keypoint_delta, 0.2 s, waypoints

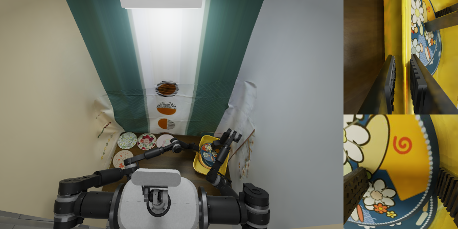R 387 1242 614, -8 100 -2, 97 8 22, 67. L 207 1204 585, 70 72 7, 70 -65 -31, 13. Camera 1276, -1 77 63, 100 1 0

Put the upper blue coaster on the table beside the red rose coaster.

R500496500503500501494501499 L499502500491510503509493495
